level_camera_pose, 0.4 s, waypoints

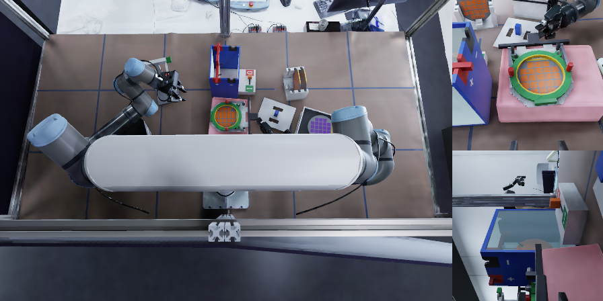R 174 1497 499, -56 0 83, 0 100 0, 36. L -227 1305 571, 57 82 -6, -10 -1 -100, 42. Camera 1607, -1 98 21, 100 1 0
R544874375444500583500600500036 L443826393557582494490499400042

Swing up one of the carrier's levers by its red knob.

R545874373443500582500600500035 L443826393557582494490499401042
